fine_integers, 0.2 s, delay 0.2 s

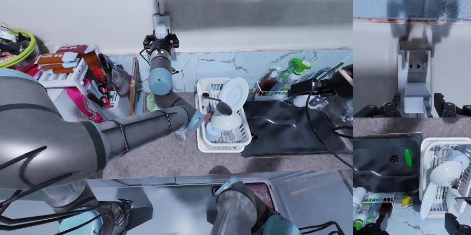R 371 -371 444, 49 -3 -87, 2 100 -2, 88. L 702 90 455, 100 8 0, -8 100 0, 56. Camera 75 -2 772, 53 3 -85, 3 -100 -2
37140,-37096,44438,152,26252,-361,8755,70178,9047,45531,-647,15656,677,5561

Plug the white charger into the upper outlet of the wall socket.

37140,-37097,44437,152,26253,-361,8758,68873,8899,46228,-631,15666,677,6543
